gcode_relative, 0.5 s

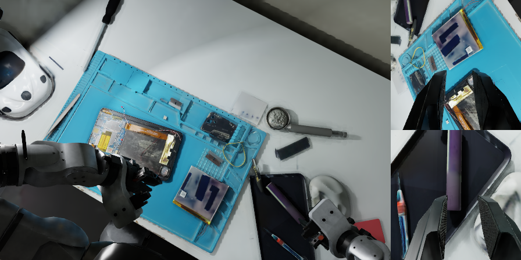R 246 -214 46, 17 55 -82, 95 -32 -2, 27. L 143 87 136, 15 -59 -80, -75 46 -48, 23. Camera 153 0 861, 17 9 -98, 49 -87 0

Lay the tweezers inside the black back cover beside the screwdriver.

T1 G91 G1 X12.4 Y-61.1 Z42.0 A0.0 B0.0 C0.0 S27.1
T2 G91 G1 X0.0 Y0.0 Z0.0 A0.0 B0.0 C0.0 S23.4
